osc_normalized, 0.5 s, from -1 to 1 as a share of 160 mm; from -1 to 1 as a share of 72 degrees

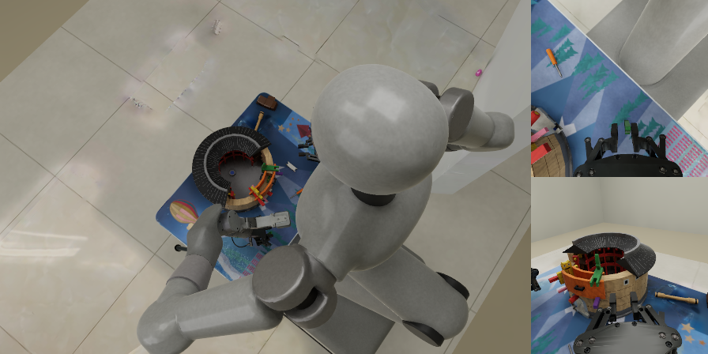R 234 -171 148, 76 65 -8, 65 -76 0, 19. L 165 88 68, -33 -38 -86, -75 67 0, 18. Camera 14 285 1431, 19 -23 -95, -78 -63 0

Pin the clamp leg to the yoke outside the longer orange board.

[0.000, 0.000, 0.000, 0.000, 0.000, 0.000, 0.46, -0.023, -0.029, -0.062, 0.000, 0.000, 0.000, 0.52]
